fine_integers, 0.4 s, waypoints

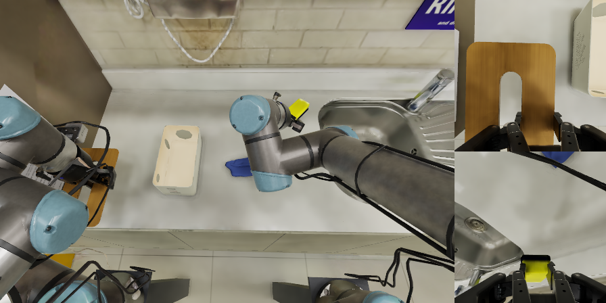R 508 -169 175, 52 -44 -73, 60 80 -5, 33. L 284 348 164, 0 -1 -100, 3 -100 1, 47. Camera 80 -9 755, 47 3 -88, 3 -100 -2
50832,-16902,17516,7370,23042,-3622,3253,28413,34826,16420,31334,405,44,4697

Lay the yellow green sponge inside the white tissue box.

47416,4036,17623,3165,25324,-1333,0,28413,34808,16416,31323,403,16,708
